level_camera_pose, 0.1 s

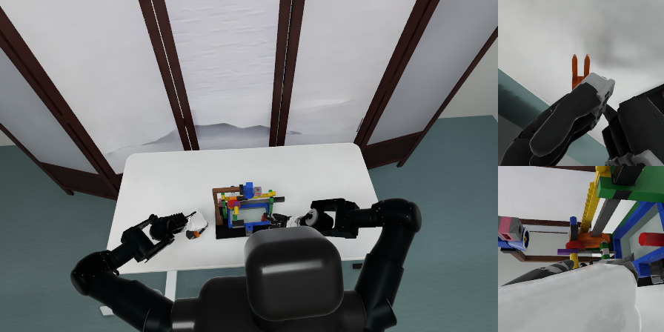R 52 1030 488, -81 10 58, 12 99 0, 19, tips -18 142 184, -14 179 188, -25 143 149, -46 148 144, -68 151 138. L -215 1134 448, 6 94 -35, 66 22 72, 14, tips 45 121 189, 46 178 194, 49 130 149, 69 134 140, 89 138 129. Camera 1182, -1 82 57, 100 1 0
R513758372419510558512599500019t500500500i500500500m500500500r500500500l500500500 L446784362506594465566522572014t500500500i500500500m500500500r500500500l500500500

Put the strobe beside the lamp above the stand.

R517758369416512552517598505025t500501500 L446783354502591460571527565000
